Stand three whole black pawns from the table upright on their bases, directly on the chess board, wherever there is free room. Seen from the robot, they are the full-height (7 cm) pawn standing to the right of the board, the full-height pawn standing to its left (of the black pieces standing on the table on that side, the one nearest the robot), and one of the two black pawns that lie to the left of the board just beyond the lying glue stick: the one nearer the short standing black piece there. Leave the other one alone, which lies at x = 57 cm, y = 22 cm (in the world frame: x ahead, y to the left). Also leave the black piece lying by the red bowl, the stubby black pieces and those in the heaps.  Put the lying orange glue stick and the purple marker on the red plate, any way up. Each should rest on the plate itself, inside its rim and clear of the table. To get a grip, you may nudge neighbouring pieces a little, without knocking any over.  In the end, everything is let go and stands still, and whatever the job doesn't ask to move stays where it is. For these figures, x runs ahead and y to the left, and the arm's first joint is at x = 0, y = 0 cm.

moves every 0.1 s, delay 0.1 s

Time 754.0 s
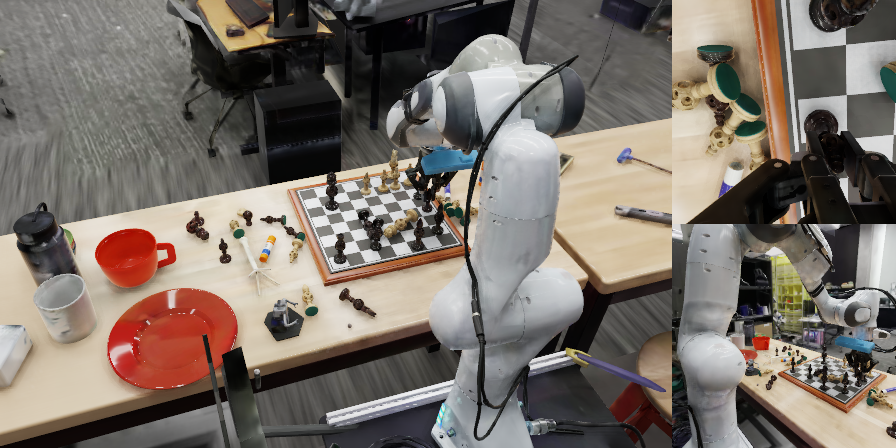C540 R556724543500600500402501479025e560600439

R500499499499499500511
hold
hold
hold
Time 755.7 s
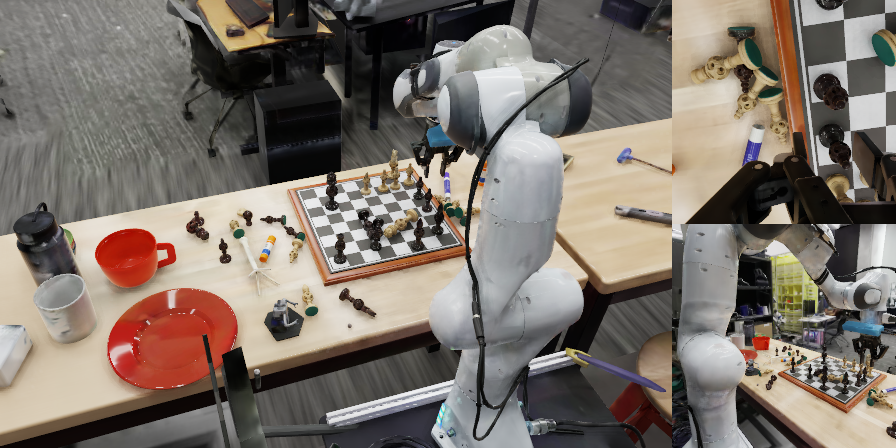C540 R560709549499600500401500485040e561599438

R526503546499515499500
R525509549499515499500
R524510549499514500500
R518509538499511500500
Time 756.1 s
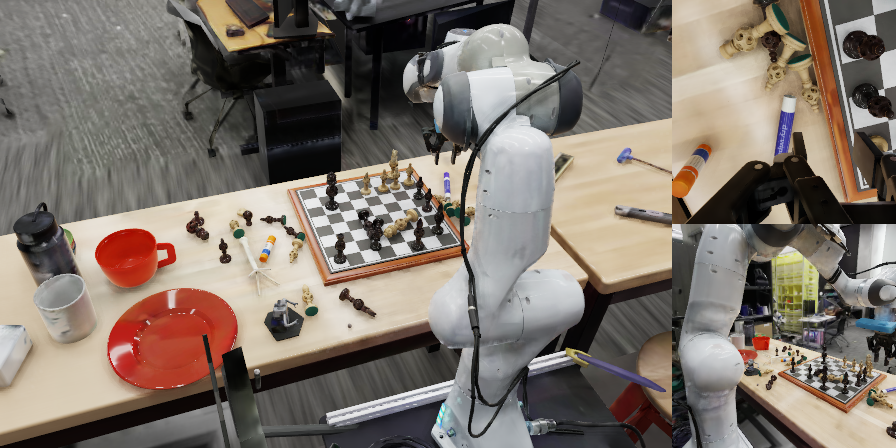C540 R567707560500600500400500497040e561603446

R515513532499510500500
R513515527500510499500
R511515523500509500500
R509517519500508500500
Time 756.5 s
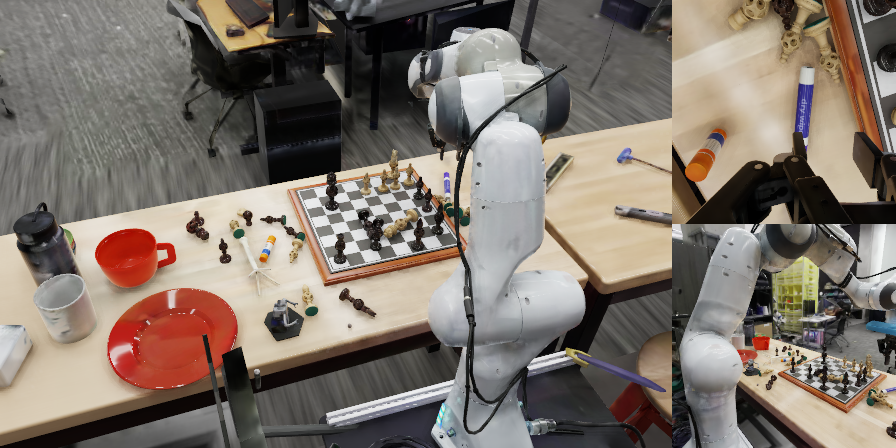C540 R572711569500600500400500505040e561609455

R507517514500507500500
R505516511500507500500
R504513509500506500500
R504509509501506500500
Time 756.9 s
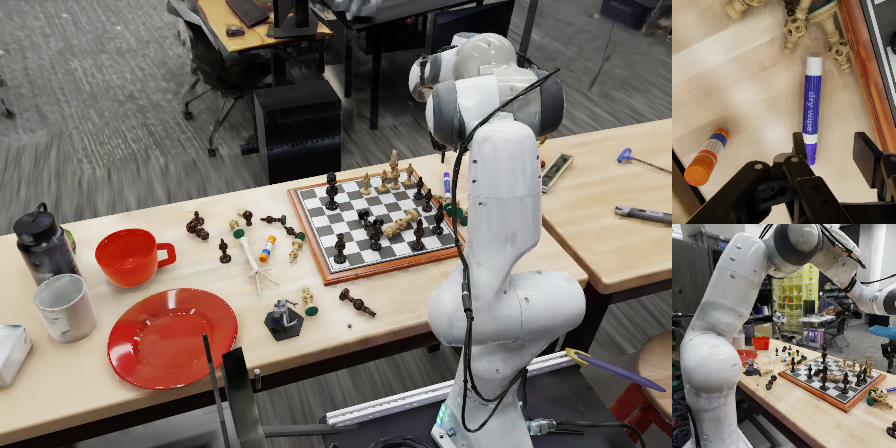C540 R573715571500600499400500508040e561612458

R504509508501505500500
R504509507501505500500
R503511506502504500500
R503510506502504500500
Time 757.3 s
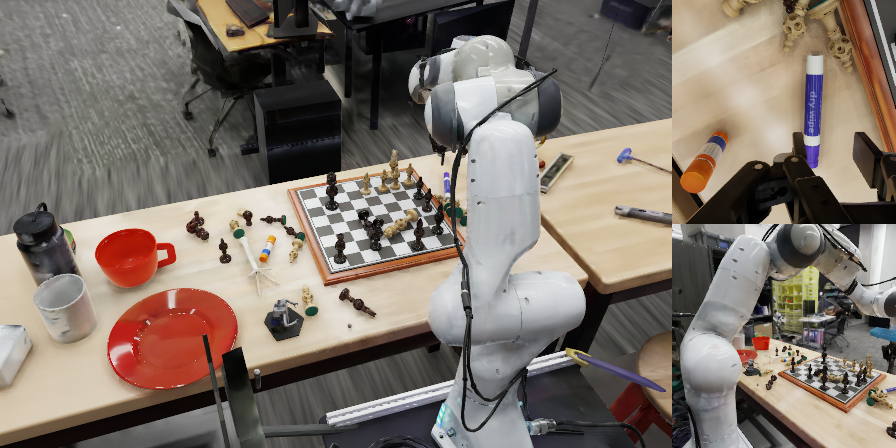C540 R573717572500600498400500510040e561613460

R503508507502504500500
R503506507502504500500
R503504507503504499500
R503503507503504499500
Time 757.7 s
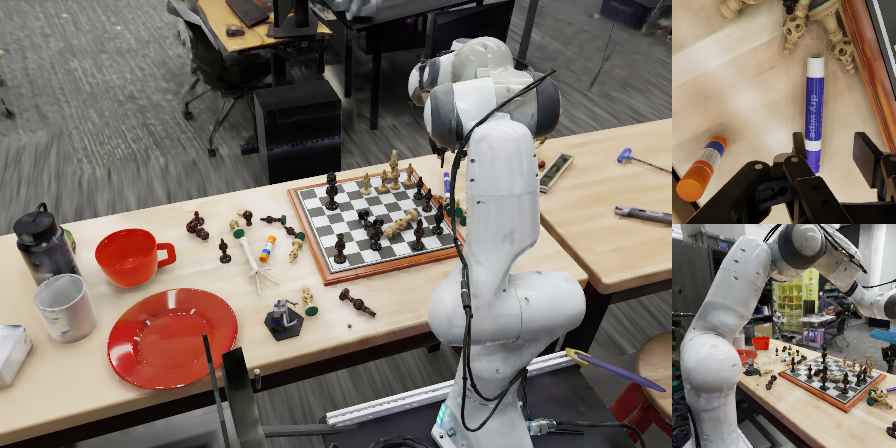C540 R573719572500600497401500510040e561614460

R503502507503503499500
R503503507503503499500
R503503505502503500500
R502503503
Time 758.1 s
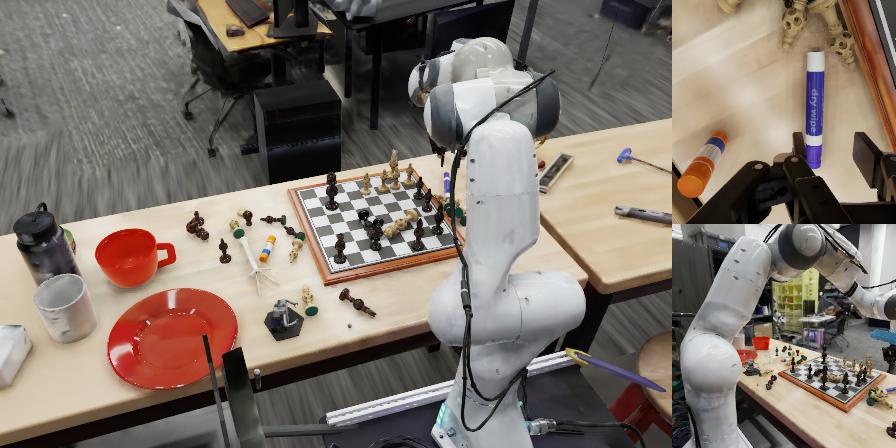C540 R574719573500600499401500513040e561614461

R501502501
hold
hold
R498499499
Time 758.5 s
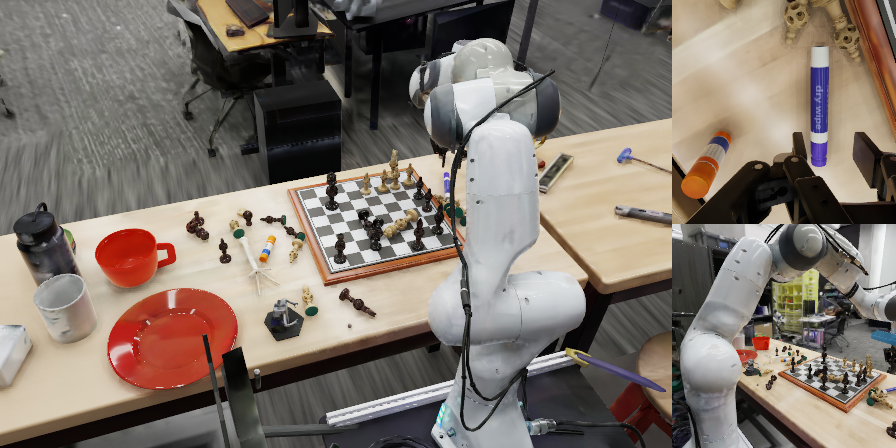C540 R575720574500600500401500514040e561615461

R499499499
hold
hold
hold
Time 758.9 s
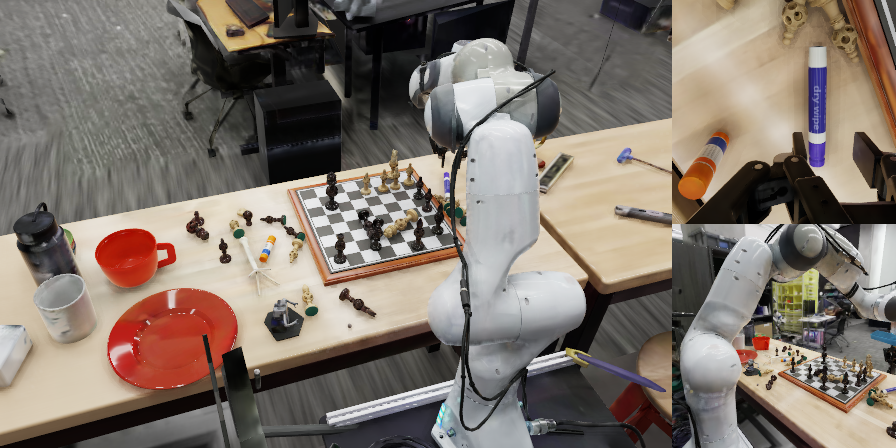C540 R574720574500600500401500514040e561615461

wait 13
R499506499
R499512498
R498522498
R499529499
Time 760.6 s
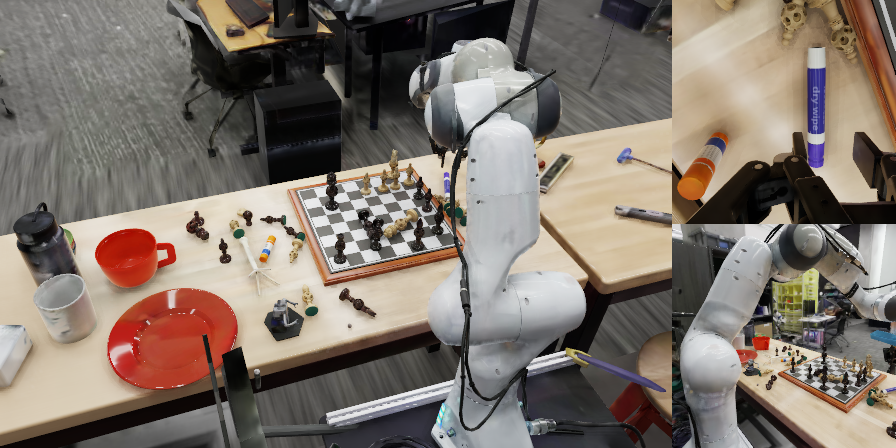C540 R574720573500600500401500514040e561615461

R500526501
R501528503
R501526504
R501523504
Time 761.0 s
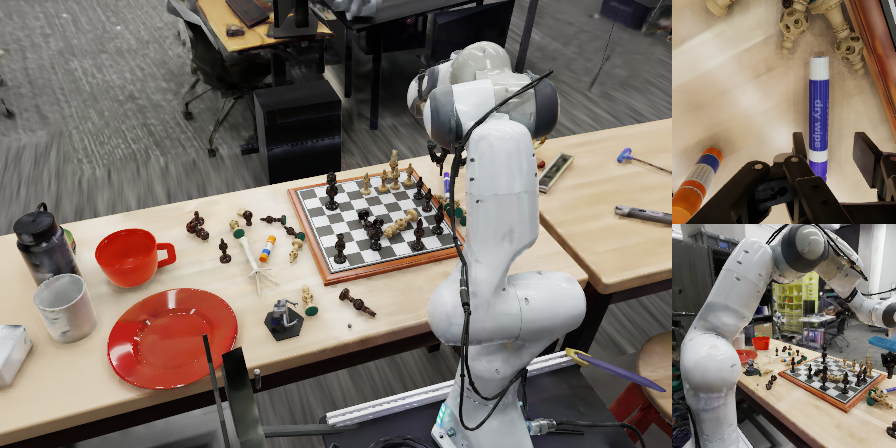C540 R574726572500600499401500514040e561616462

R500522504
R500520504
R500518504
R501516504
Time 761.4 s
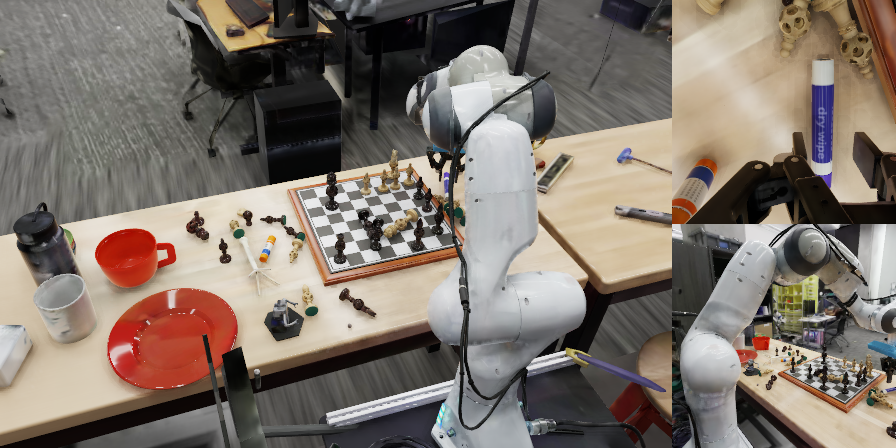C540 R573732572500600499401500514040e561617464

R501516504
R501516504
R501516504
R501513504
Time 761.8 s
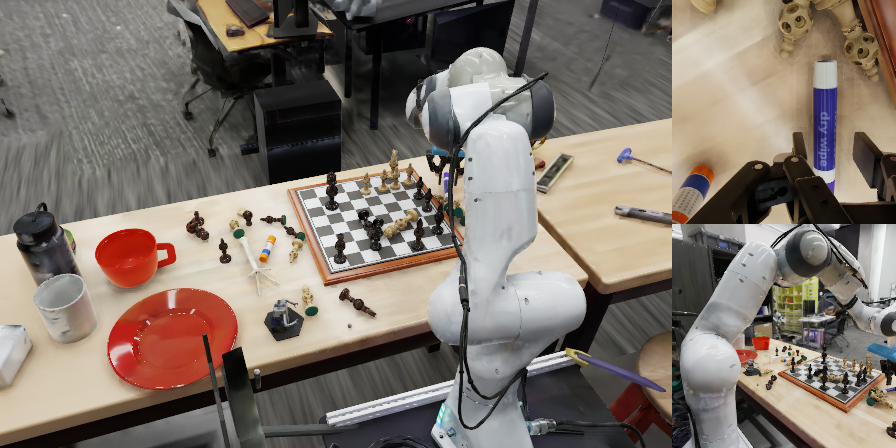C540 R574734572500600499401500514040e560618465

R501511504
R501508504
R500507504
R500507504
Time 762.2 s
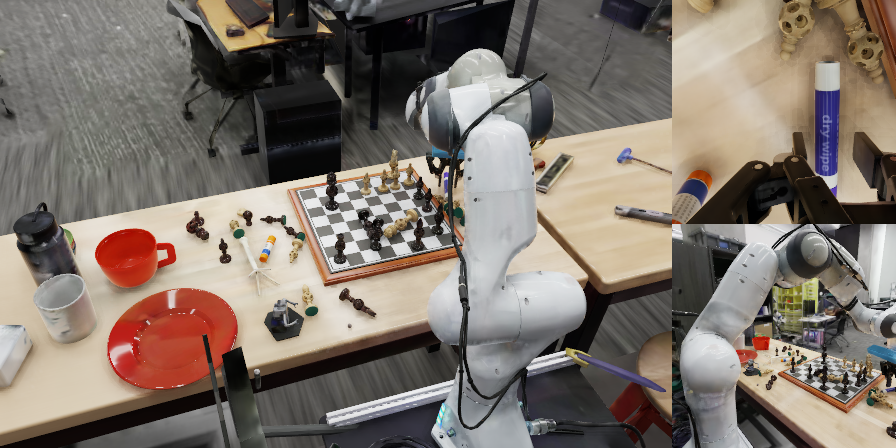C540 R574735572500600499401500514040e560619465

R500507504
R501506503
R501505503
R501503502
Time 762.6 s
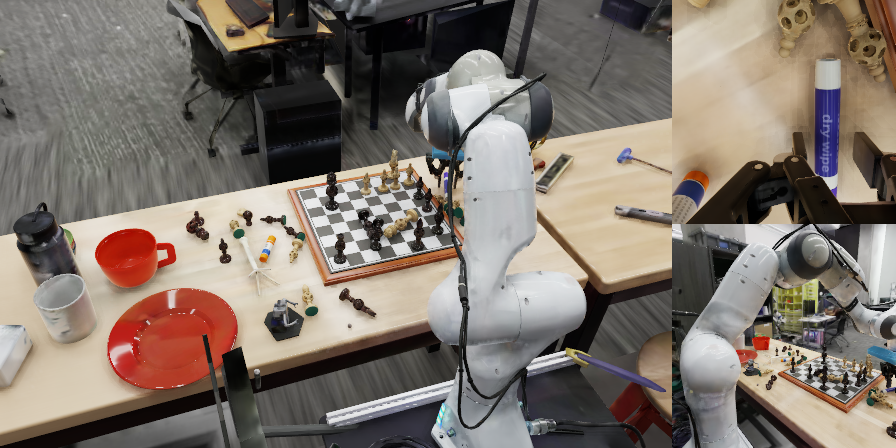C540 R574736573500600500401500514040e560619465

hold
R500499502
R500498502
R500498502
R500498501
hold
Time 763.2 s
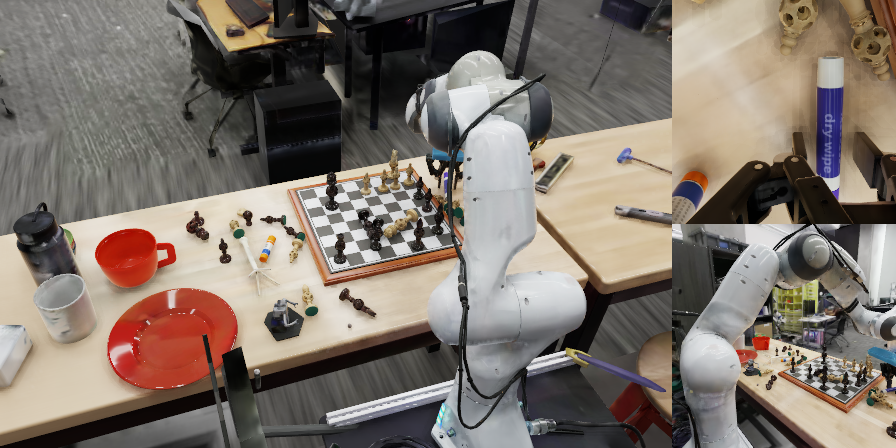C540 R574737573500600500401500514040e560620466

hold
hold
hold
R500500499499500500460
R500500499499500500460
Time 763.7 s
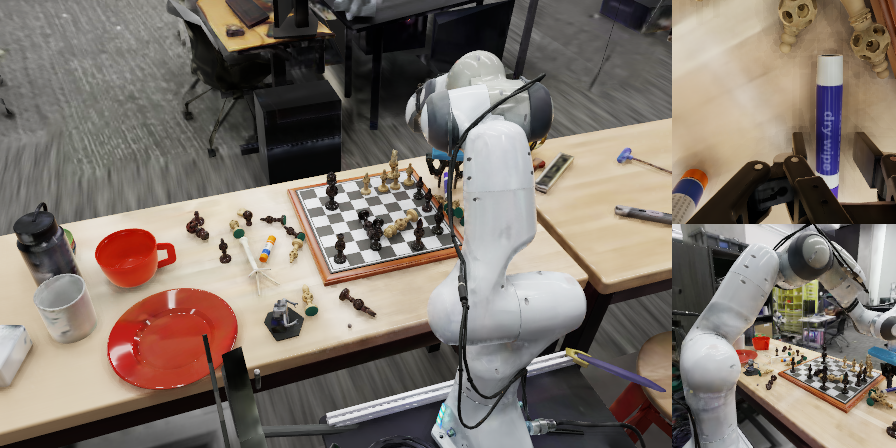C540 R574737573500600500401500514038e560620466

R500500499499500500463
R500500499499500500474
R500500499499500500484
R500500499499500500484
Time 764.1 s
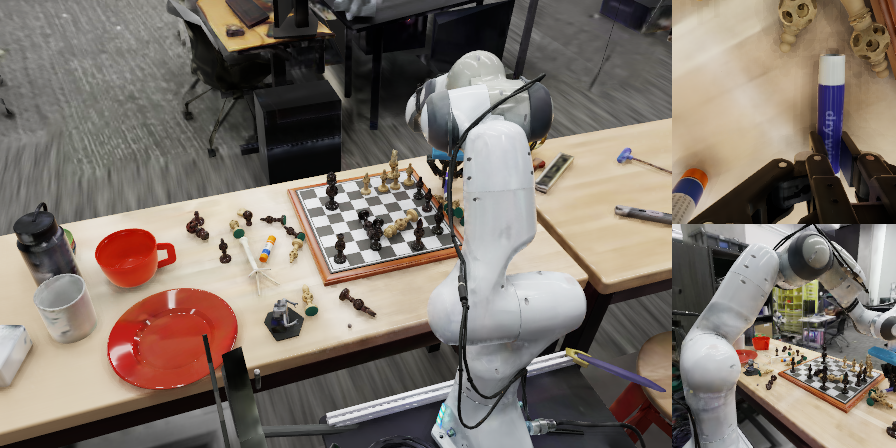C540 R574737573500600500401500514016e560620466

R500500499500500499484
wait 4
R501492499
R501484499
R499471499
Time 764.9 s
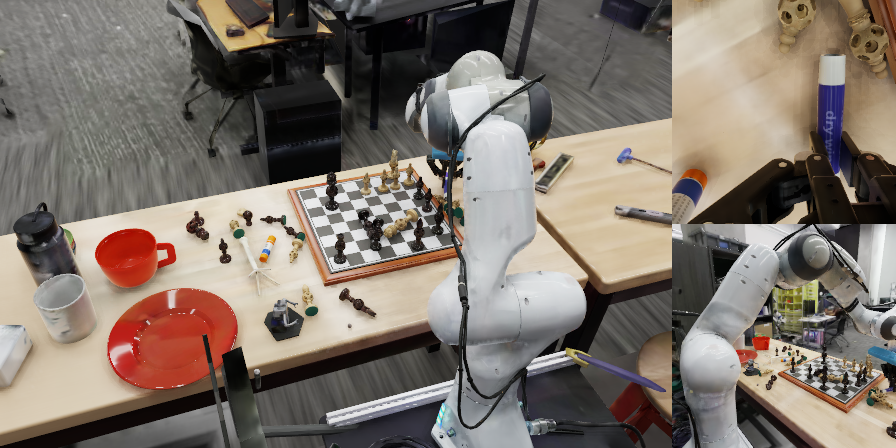C540 R574736573500600500401500514016e560620466

R498458496
R493450490
R488446484
R481450477
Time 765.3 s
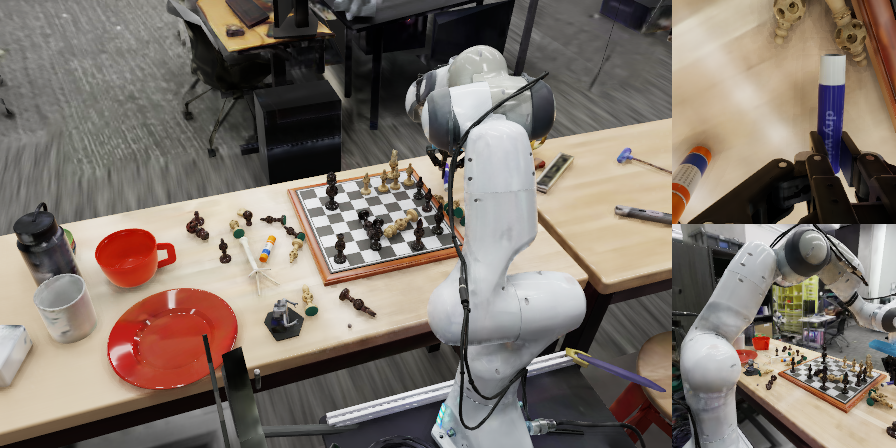C540 R572728574499600500401499513016e560617463

R476456471
R472464464499502499490
R470470460
R469475457499503499490
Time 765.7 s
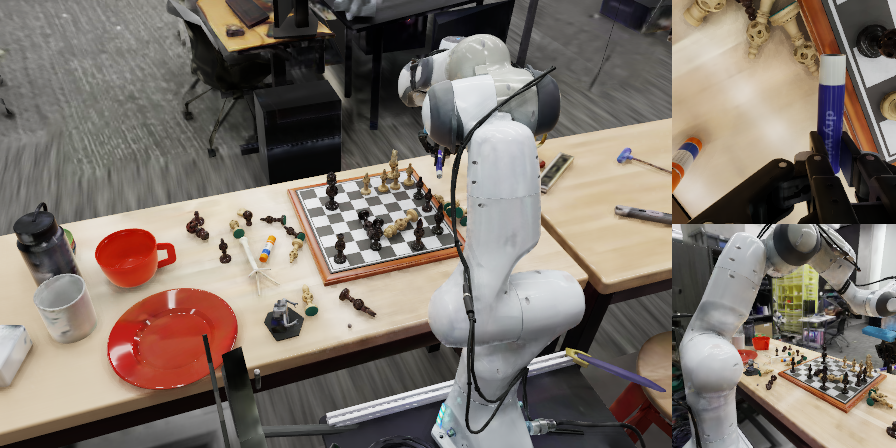C540 R564716570499600500401499513016e559611456

R469477456499503499490
R468479455500503499490
R467481455500503499490
R466483455500503499490
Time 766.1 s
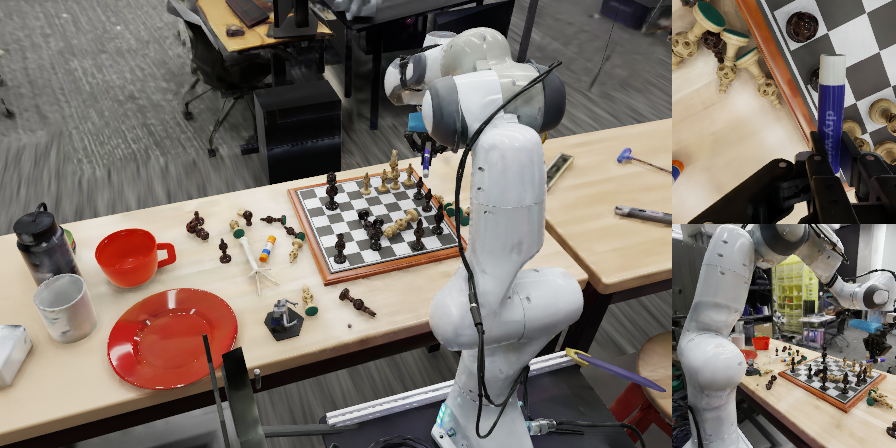C540 R553709561499600499401499515016e557604447

R465484455500503499490
R465486456501503499490
R466487456501503499490
R466488457501503499490
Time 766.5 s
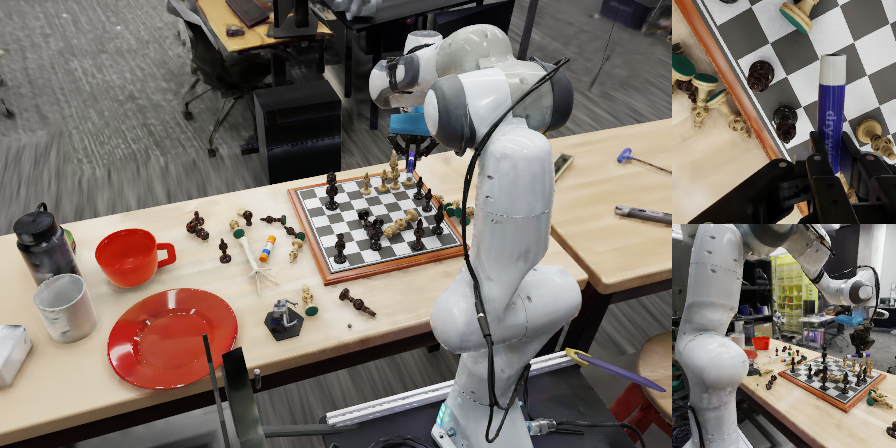C540 R542706552499600499401500516016e557601440

R466489458501503499490
R466490458502503499490
R466491458502503499490
R467492459502503499490
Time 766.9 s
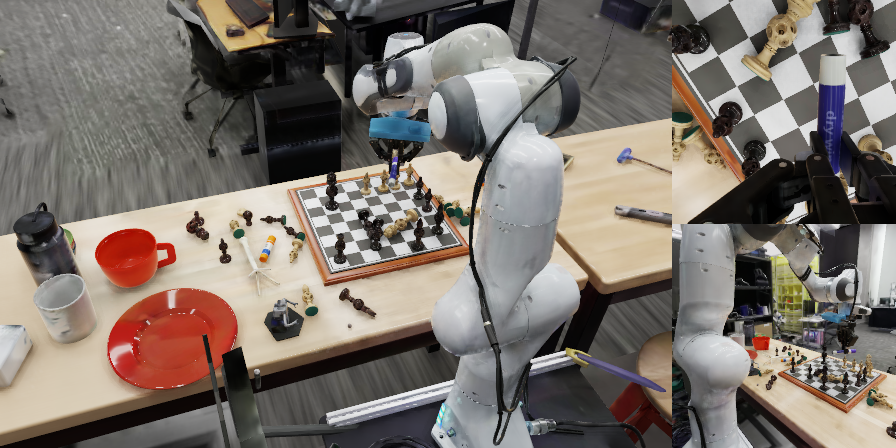C540 R529704541500600498402500519016e557597433

R467492460502503499490
R467493461502503499490
R467494461502503499490
R467494461502503499490
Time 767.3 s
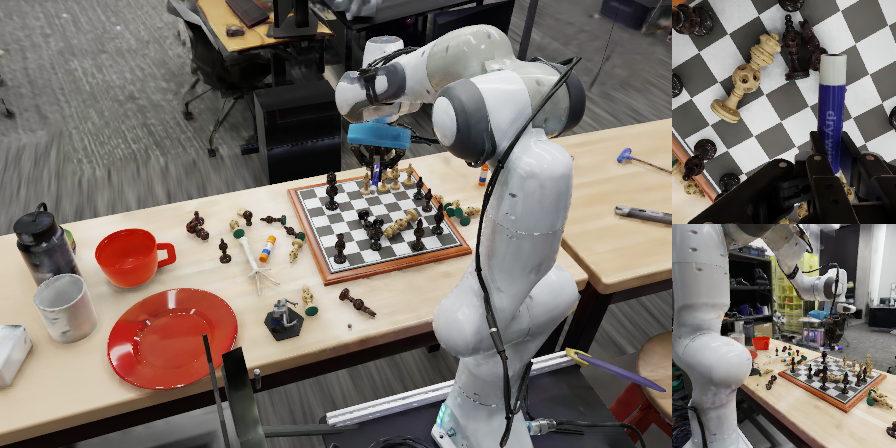C540 R519702533500600498402500520016e557596428

R467495461503503499490
R468495461503503499490
R468496462503503499490
R468496463503503500490
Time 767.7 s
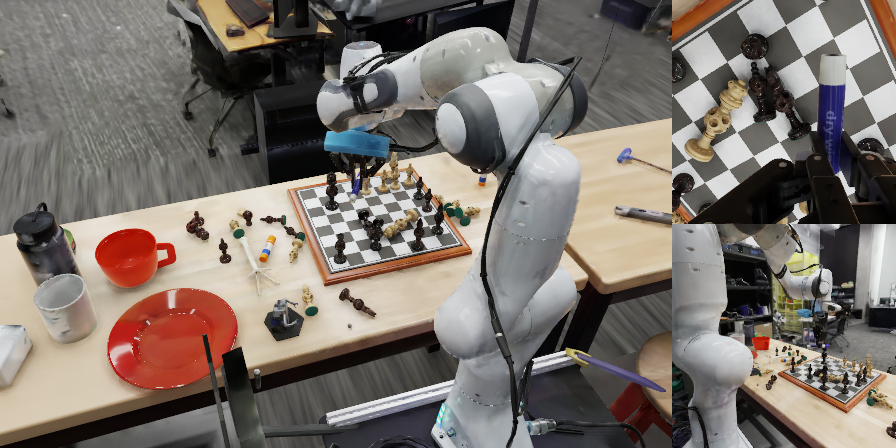C540 R507701523500600497403500522016e557594423

R468497464503503500490
R468497464503503500490
R468498465503503500490
R467498465503503500490
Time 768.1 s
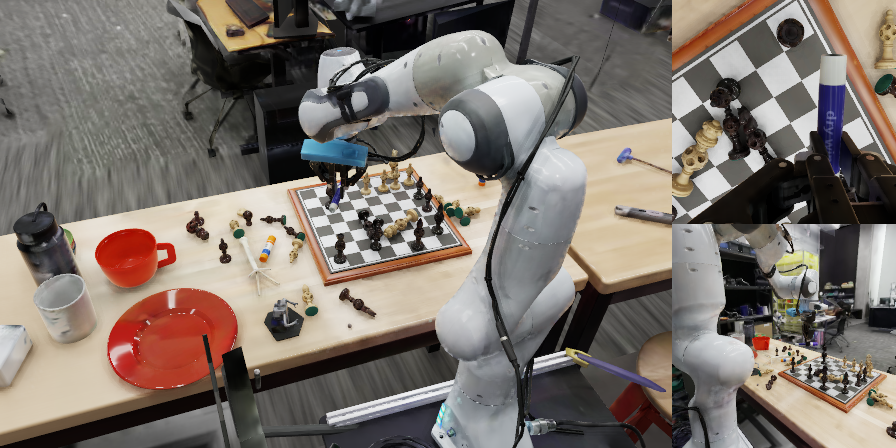C540 R496701514500600497403501524016e556594420

R467499465503503500490
R467499466503503500490
R467500466503503500490
R467500466503503500490
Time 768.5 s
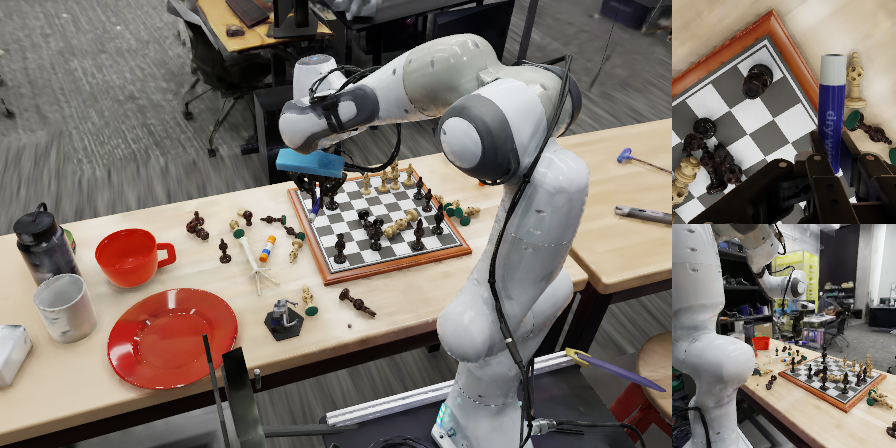C540 R485701504500600497403501526016e555594418

R467500467503503500490
R466501467503503500490
R466501468503503500490
R465502469503503500490
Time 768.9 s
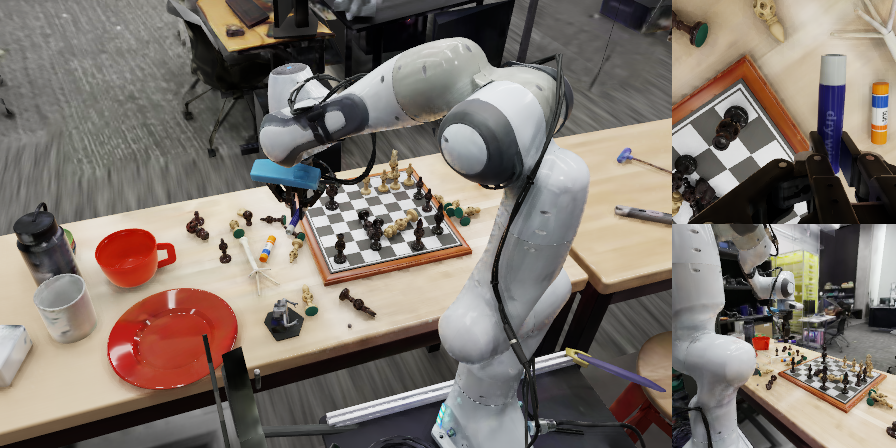C540 R472700493501600497404501528016e553594416

R464503471503503501490
R463505472503503501490
R461506473503503500490
R460506474502503500490
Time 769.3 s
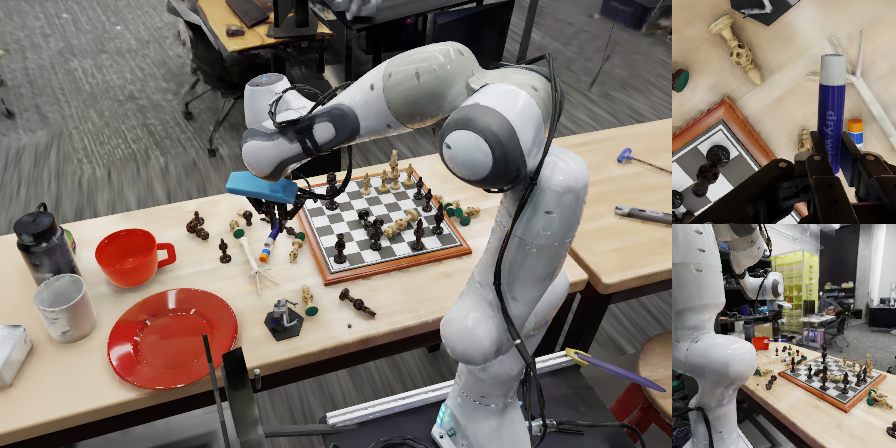C540 R462701483500600498404501530016e551594416

R458507475502503500490
R458507475502503500490
R458508475502503500490
R458509475502503500490
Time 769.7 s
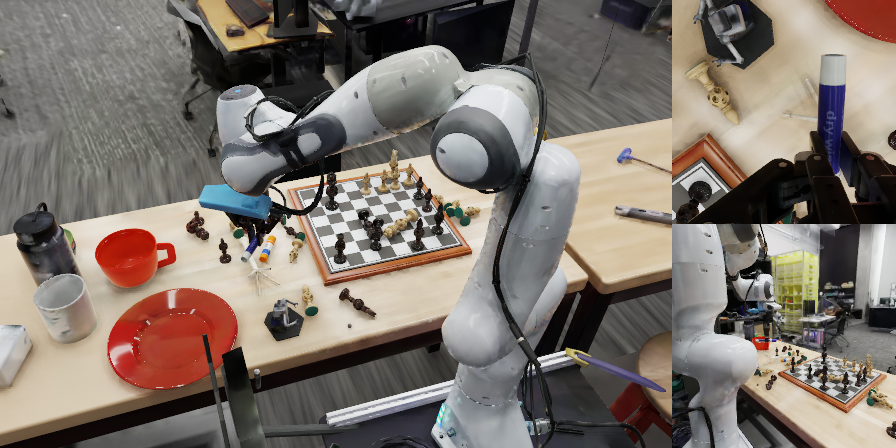C540 R452702475501600498405501531016e547595417

R457509475502503501490
R457510475502503501490
R457511475502503501490
R457512474502503501490
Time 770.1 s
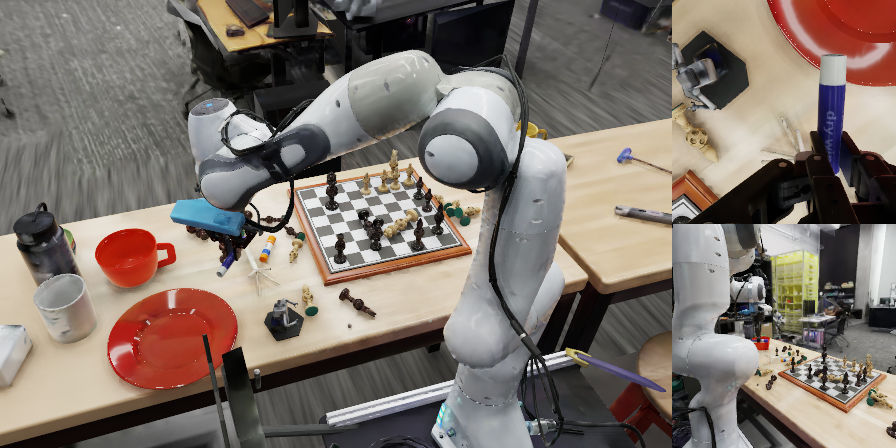C540 R441704466501600498406501533016e542597419

R457513474502503501490
R456515474502503501490
R456516474502503501490
R456519475502503501490
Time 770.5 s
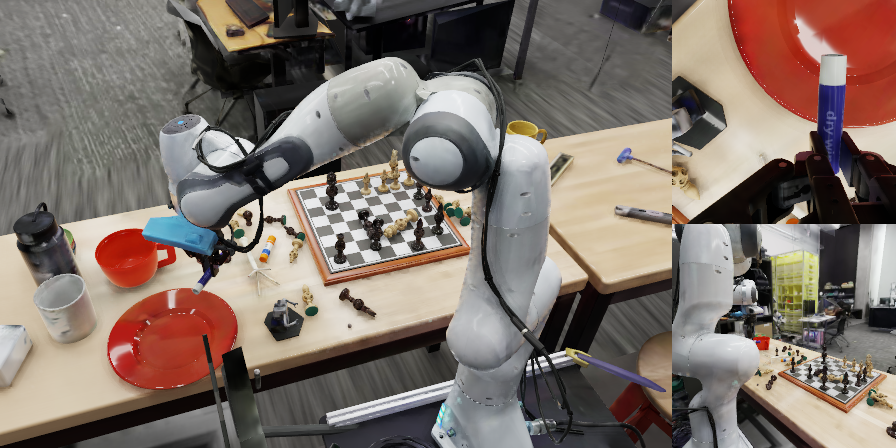C540 R430708457501600498406502535016e535599421

R457521475502503501490
R458524475501502501490
R458526476
R460530478
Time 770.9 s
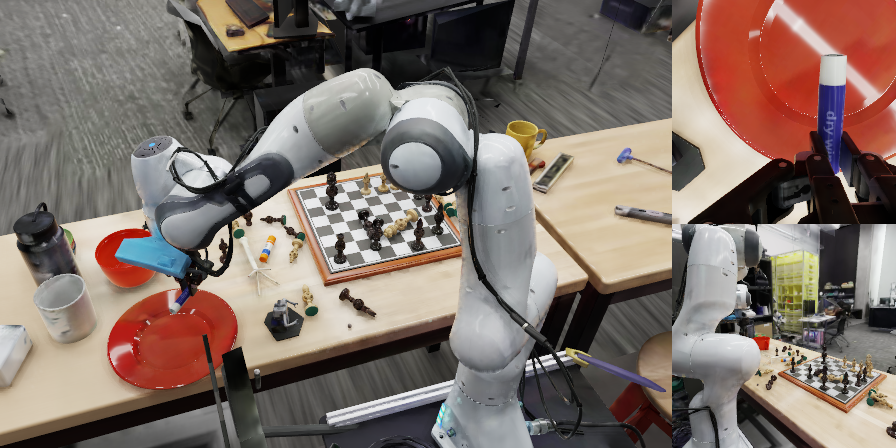C540 R420714449502600499407502536016e527604424

R463532480
R471525486
R477525490502502502490
R481523493502502502490
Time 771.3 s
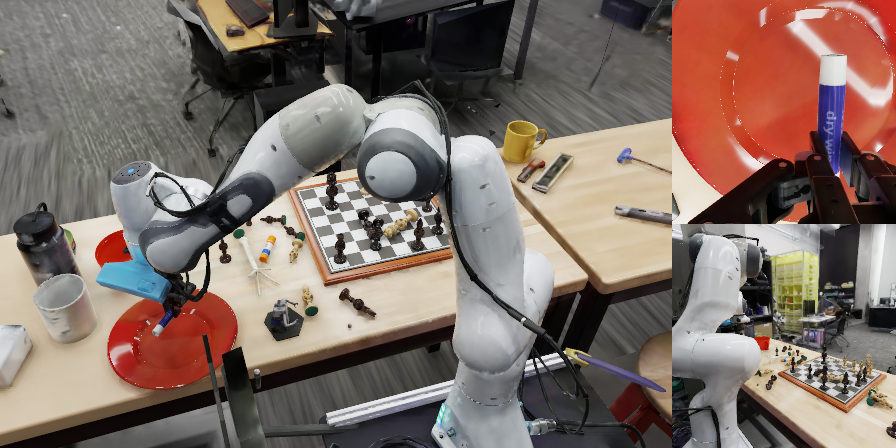C540 R412723443502600498407503537016e519610426

R483520495502502502490
R486519496
R488517498
R490515499
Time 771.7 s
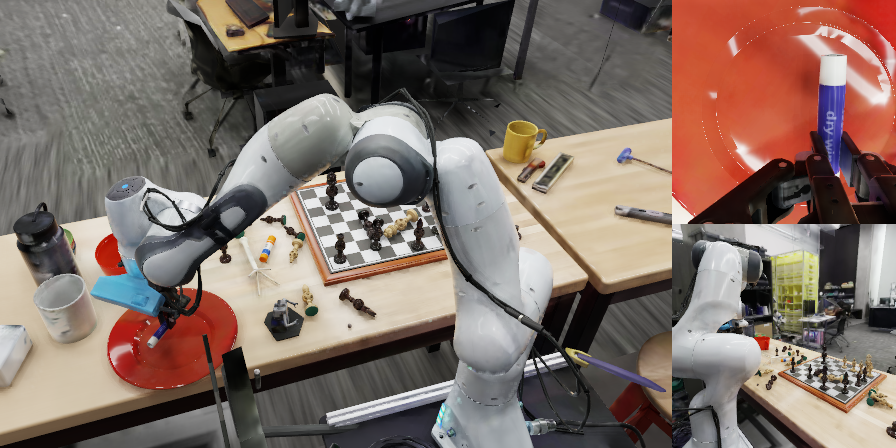C540 R409729441502600498407503538016e515613427

R492513500
R492509500502500502490
R493508500502500502490
R493508500502500502490
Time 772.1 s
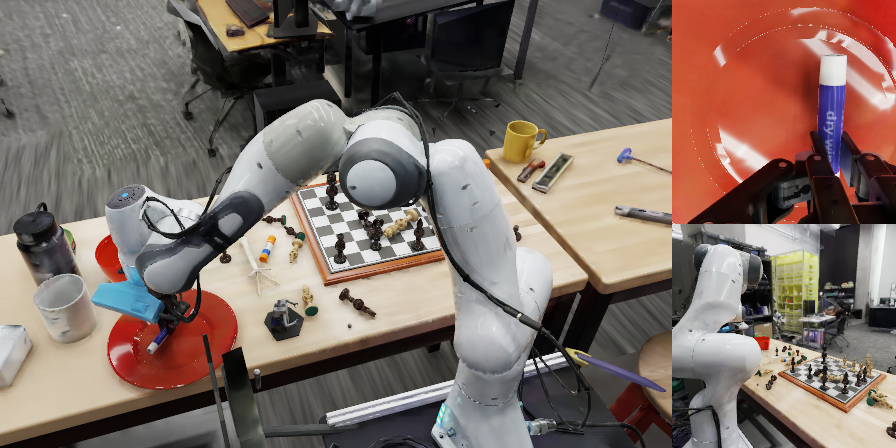C540 R409732441502600498407503538016e514615428

R494509500502501502490
R494508500502501502490
R494506501502501502490
R494503501502500502490
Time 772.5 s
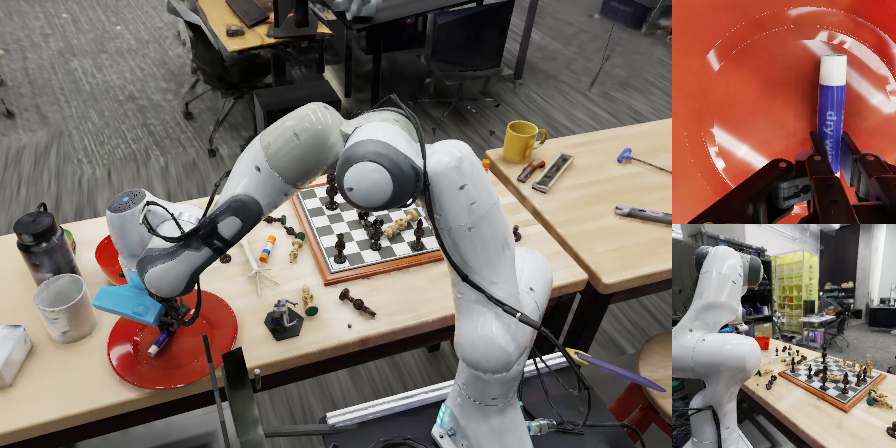C540 R408735441502600498407503538016e513616428

R494503500502500502490
R494503500502500502490
R495503500502500502490
R496503500
R498502500
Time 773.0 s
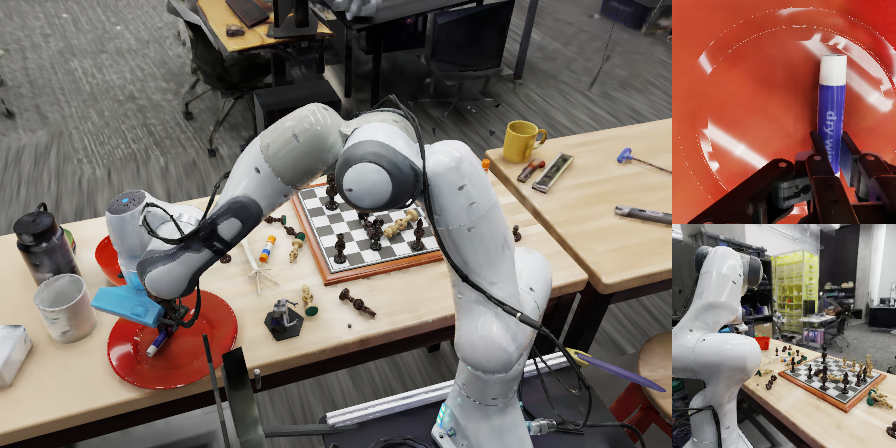C540 R407735441501600499407501537016e512616428

R499502500
hold
hold
hold
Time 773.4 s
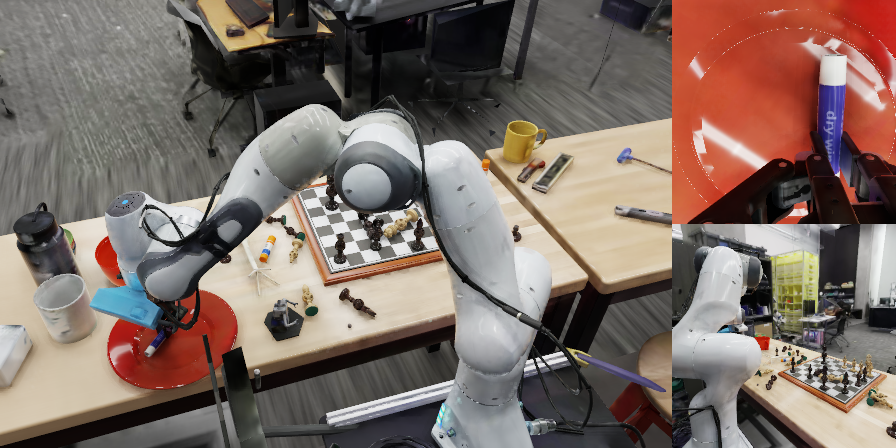C540 R407735441500600500407500538016e512616428

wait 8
R501500499500500500522
R501500499500500500522
R501500499500500500522
R500498500500500500513
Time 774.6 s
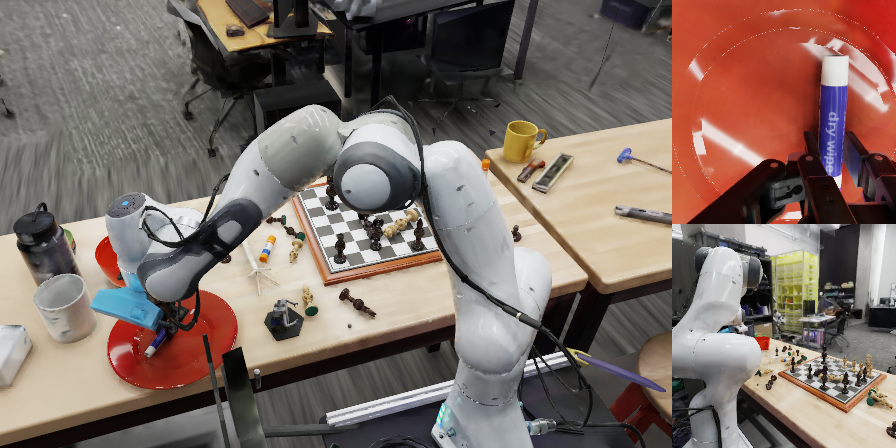C540 R407736441501600499407501538035e512616428

R500497500
R500496500
R500496500
R500496500
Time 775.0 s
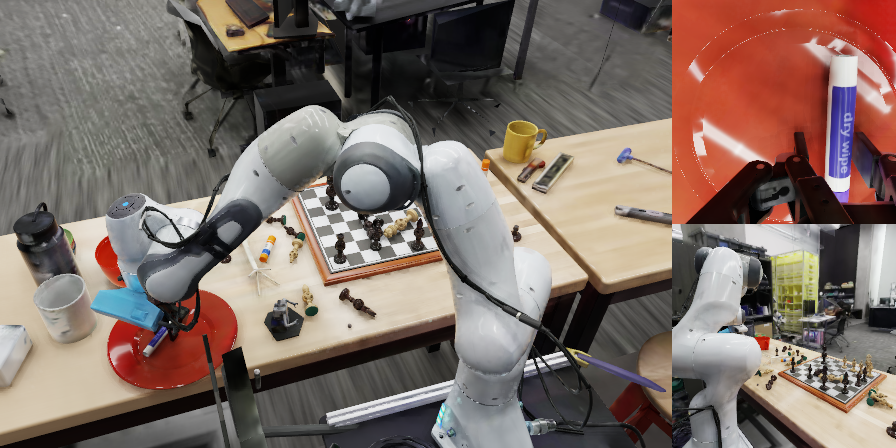C540 R407736441501600499407501538038e512616428

R500496500
R500496500
R500496500
R500496500
R500496500
R500497500
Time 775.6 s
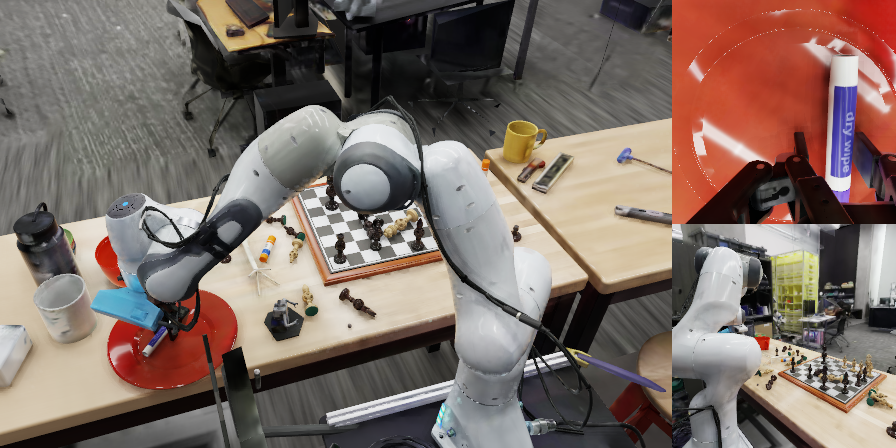C540 R407736441501600500407501538038e512616428

R500498500
hold
hold
hold
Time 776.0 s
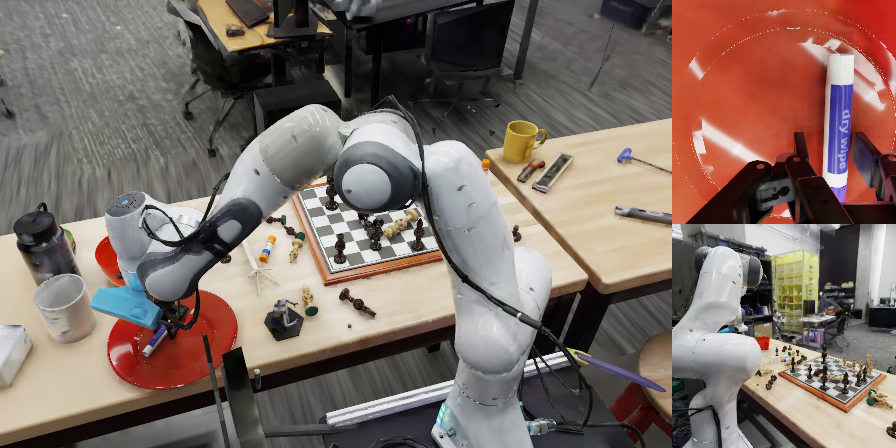C540 R407735441500600500407500538038e512616428

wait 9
R502493500
R502485500
R504473504
R506462508
R511458515499499500500
R517459523499497501500
